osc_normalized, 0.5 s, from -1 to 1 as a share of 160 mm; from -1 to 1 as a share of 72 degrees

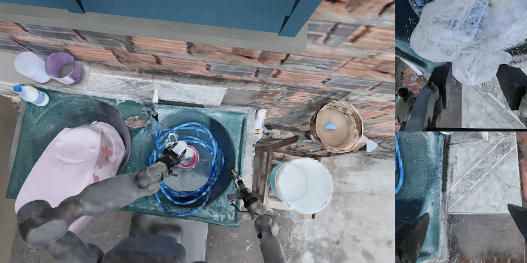R 441 -295 201, 78 58 -25, 21 13 97, 88. L 511 -70 168, 55 -32 -77, 52 85 1, 45. Camera 418 -153 1349, 14 1 -99, 12 -99 0

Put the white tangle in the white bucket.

[-0.133, 0.391, -0.203, 0.005, -0.093, 0.159, -1.00, -0.001, -0.003, -0.007, -0.003, 0.003, 0.000, 1.00]
